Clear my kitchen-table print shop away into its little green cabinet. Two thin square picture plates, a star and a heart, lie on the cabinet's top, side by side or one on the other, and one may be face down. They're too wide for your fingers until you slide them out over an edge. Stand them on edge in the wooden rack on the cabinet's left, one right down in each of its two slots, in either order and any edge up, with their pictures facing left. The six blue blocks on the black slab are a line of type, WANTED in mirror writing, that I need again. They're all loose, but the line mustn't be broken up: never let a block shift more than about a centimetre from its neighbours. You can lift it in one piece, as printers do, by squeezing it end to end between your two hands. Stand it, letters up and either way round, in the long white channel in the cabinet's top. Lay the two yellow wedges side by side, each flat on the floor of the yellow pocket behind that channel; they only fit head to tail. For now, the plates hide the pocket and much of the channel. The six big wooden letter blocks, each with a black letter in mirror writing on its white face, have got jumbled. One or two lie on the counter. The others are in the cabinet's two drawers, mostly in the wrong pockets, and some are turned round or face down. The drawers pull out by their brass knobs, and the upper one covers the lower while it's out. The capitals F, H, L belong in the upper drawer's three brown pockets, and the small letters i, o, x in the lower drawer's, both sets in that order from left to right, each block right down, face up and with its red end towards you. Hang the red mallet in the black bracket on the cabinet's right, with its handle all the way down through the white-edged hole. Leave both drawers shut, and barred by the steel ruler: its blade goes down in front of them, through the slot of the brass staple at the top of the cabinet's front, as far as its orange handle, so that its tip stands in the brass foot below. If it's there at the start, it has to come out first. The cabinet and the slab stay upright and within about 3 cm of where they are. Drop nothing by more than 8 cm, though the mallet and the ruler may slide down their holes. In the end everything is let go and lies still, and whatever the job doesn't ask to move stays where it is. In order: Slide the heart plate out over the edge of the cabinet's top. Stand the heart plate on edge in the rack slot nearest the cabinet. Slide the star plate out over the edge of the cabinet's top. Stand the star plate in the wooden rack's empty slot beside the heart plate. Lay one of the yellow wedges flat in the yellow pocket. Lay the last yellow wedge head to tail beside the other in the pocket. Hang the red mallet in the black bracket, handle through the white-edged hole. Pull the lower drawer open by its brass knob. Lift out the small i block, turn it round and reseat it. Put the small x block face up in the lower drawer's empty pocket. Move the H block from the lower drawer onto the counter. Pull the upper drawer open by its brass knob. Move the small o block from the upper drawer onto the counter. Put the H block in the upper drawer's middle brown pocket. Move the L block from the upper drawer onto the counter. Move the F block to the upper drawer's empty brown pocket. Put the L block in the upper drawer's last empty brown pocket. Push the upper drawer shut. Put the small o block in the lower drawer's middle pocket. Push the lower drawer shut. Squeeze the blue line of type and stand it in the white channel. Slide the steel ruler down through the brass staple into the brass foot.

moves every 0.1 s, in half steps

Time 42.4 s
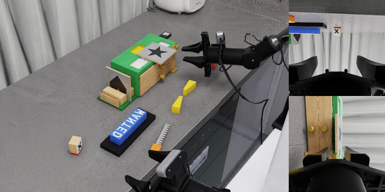C540 R533674519409517539486401509033 L498677396421513560440504420089

R489506512506504510500
R494502508505504509500
R495498507504504507500
R497498505504502507500
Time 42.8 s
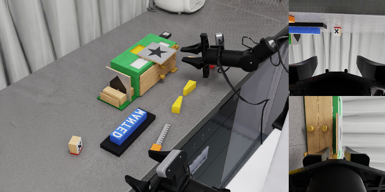C540 R532675519409515540487401508033 L498677396421513560440504420089

R497498505504502507500
R497498505502502506500
R498496504
R498496504
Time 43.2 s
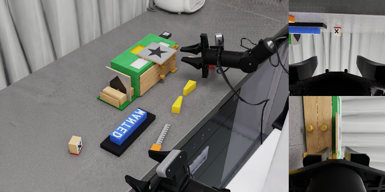C540 R532675520409513540489401507033 L498677396421513560440504420089

hold
hold
hold
hold
R488498507
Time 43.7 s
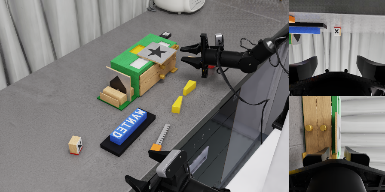C540 R531675520409512540490401507033 L498677396421513560440504420089

R475500513
R467496517
R466494518501500504500
R468494514
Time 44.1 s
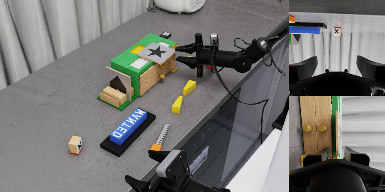C540 R527676523410513541490401508033 L498677396421513560440504420089

R471494512
R476490509
R479490510
R481490508
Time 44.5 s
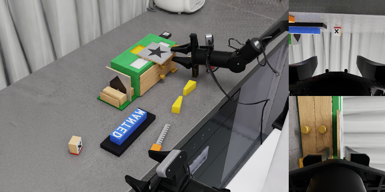C540 R523678524410513541490401508033 L498677396421513560440504420089

R480490507
R481488505
R485488504
R491486502
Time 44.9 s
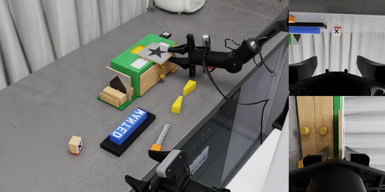C540 R521679525410513541489401508033 L498677396421513560440504420089

R496484501
R496482501
R496482501
R497484500
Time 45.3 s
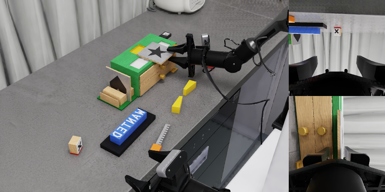C540 R520678525410512541490401508033 L498677396421513560440504420089

R500488500
R500492500
R500492500
R500494500
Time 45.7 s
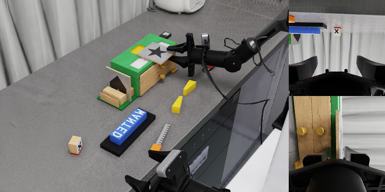C540 R520677525409512541491401507033 L498677396421513560440504420089

R502496499
hold
hold
hold
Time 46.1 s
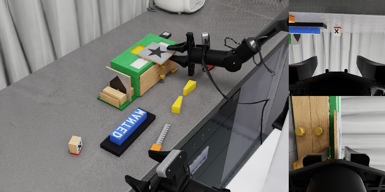C540 R520677525409511541491401507033 L498677396421513560440504420089

hold
R500502500500500497468
R500502500500500497468
R500502500500500497483
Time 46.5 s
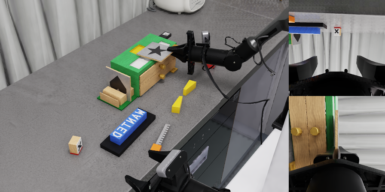C540 R520674525409509541493400506006 L498677396421513560440504420089

R500514500498500494495
R502520499496500493495
R500518500498500494495
R500500500498500494495
R500482500498500494495
